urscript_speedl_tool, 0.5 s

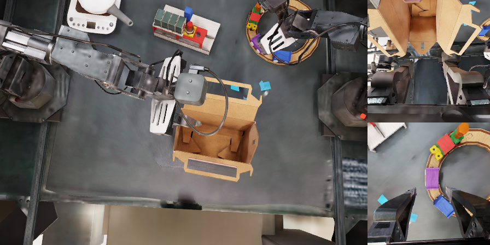R 249 838 414, -23 93 30, 82 2 57, 50. L 39 649 159, 71 69 -14, 20 0 98, 49. Camera 928, 1 98 20, 100 -1 0

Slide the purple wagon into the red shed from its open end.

speedl(in_tool([-0.010, 0.002, 0.017, 0.00, 0.01, 0.01]), a=5) # right
rq_move(71) # right
speedl(in_tool([0.000, 0.000, 0.000, 0.00, 0.00, 0.00]), a=5) # left
rq_move(70) # left
